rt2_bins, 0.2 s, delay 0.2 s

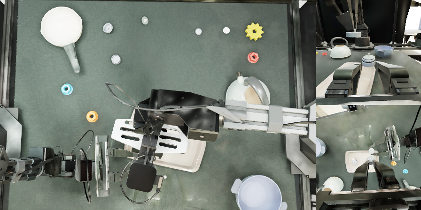R -22 20 172, -38 9 -92, 21 98 1, 8. L -55 40 95, 1 -100 8, -100 -1 0, 24. Camera 7 17 856, 11 -3 -99, 0 -100 3

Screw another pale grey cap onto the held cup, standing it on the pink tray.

0 125 129 124 128 128 132 255 128 128 128 128 128 128 179
